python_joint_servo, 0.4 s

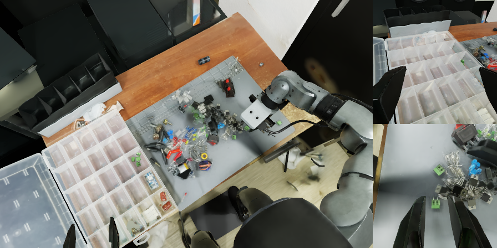R joints -58 -66 51 17 18 -6 78, 265 -170 44, -12 48 -87, 98 21 -2, 23. L joints -7 24 66 -37 -5 59 -82, 221 288 155, 91 -34 -25, -34 -94 6, 82. Camera 161 79 748, 26 -13 -96, -49 -87 -1
right.servo_j([-1.006, -1.144, 0.882, 0.292, 0.314, -0.108, 1.353])
right.gripper.move(0.023)
left.servo_j([-0.129, 0.418, 1.159, -0.647, -0.088, 1.029, -1.430])
left.gripper.move(0.082)

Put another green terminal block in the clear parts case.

right.servo_j([-0.982, -1.153, 0.869, 0.357, 0.327, -0.182, 1.355])
right.gripper.move(0.024)
